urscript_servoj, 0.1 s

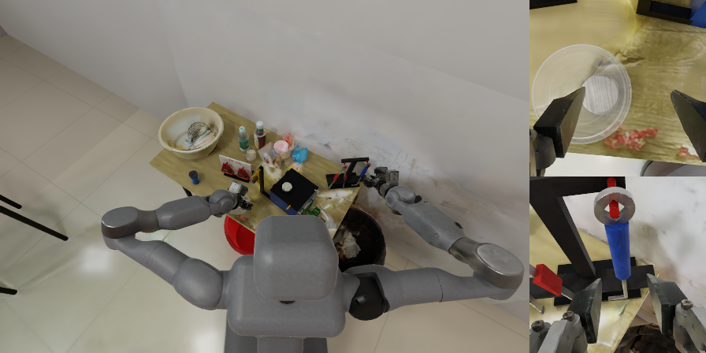R joints -88 -11 34 105 103 -16 13, 558 -422 185, 72 8 -69, 11 -99 -1, 41. L joints -30 -30 85 -119 -105 31 -33, 459 170 97, 44 -22 -87, -49 -87 -3, 72. Camera -101 48 1292, 51 2 -86, 2 -100 -1
servoj([-1.5446, -0.1843, 0.5994, 1.8401, 1.7900, -0.2761, 0.2253]) # right
rq_move(136) # right
servoj([-0.5211, -0.5196, 1.4842, -2.0734, -1.8284, 0.5405, -0.5845]) # left
rq_move(48) # left

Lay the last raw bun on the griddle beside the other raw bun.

rq_move(134) # right
servoj([-0.5258, -0.4868, 1.5035, -2.0296, -1.7731, 0.5763, -0.4917]) # left
